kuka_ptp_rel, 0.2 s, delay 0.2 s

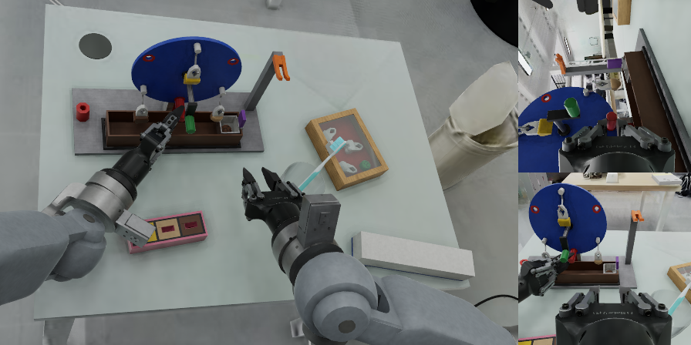R joints -34 54 -37 122 80 -20 77, 499 -80 151, 81 3 -59, 4 -100 0, 30. L joints 2 -58 95 -74 0 17 -48, 641 20 87, 80 -60 -6, 0 10 -100, 15. Camera 161 195 880, 40 -33 -86, -13 -94 31

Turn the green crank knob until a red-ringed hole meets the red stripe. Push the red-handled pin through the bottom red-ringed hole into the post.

R: GRIP(30.0)
L: GRIP(29.0)
